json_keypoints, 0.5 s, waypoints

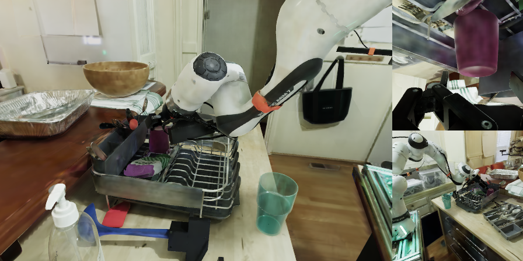R 755 63 160, 62 -39 -68, 54 84 0, 74. Camera 385 621 465, 37 -82 -44, -91 -42 3
{"arm": {"points": [681.3, 110.7, 241.5, 730.0, 23.8, 159.8, 780.5, 102.9, 159.6]}}

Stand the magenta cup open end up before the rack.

{"arm": {"points": [713.6, 94.0, 206.9, 762.9, 7.7, 124.9, 812.5, 87.4, 124.6]}}
